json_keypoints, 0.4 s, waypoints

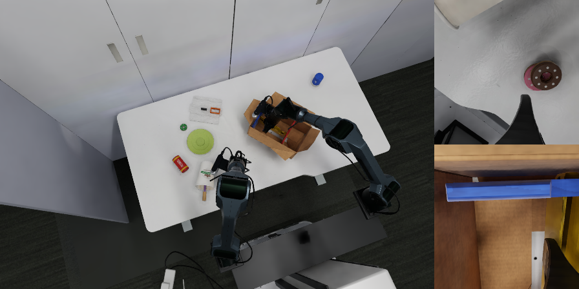R 453 -65 70, 13 10 -99, 64 -77 1, 17. L 268 168 82, 0 0 -100, 72 -69 0, 54. Camera 48 321 1455, 26 -9 -96, -32 -95 0
{"right": {"points": [437.7, -77.1, 188.7, 441.3, -50.8, 70.2, 465.2, -79.4, 70.4]}, "left": {"points": [268.6, 167.5, 202.1, 295.2, 142.2, 81.9, 241.4, 193.5, 82.2]}}

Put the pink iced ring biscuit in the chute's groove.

{"right": {"points": [437.6, -74.1, 185.0, 447.1, -52.6, 66.9, 460.0, -67.9, 66.9]}, "left": {"points": [268.7, 167.5, 202.1, 294.9, 142.5, 81.9, 241.6, 193.2, 82.2]}}
